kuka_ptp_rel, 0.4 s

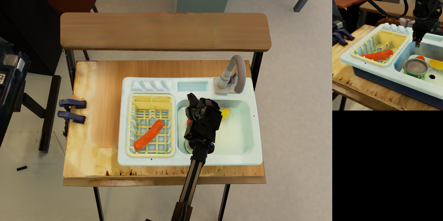R joints -19 8 3 18 58 45, 383 -86 97, 37 12 -92, 87 29 39, 0. Camera 145 3 766, 34 -3 -94, 0 -100 4

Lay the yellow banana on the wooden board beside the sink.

PTP_REL {A1 -5.88, A2 4.13, A3 -3.14, A4 0.80, A5 1.07, A6 -4.21}
GRIP(46.0)
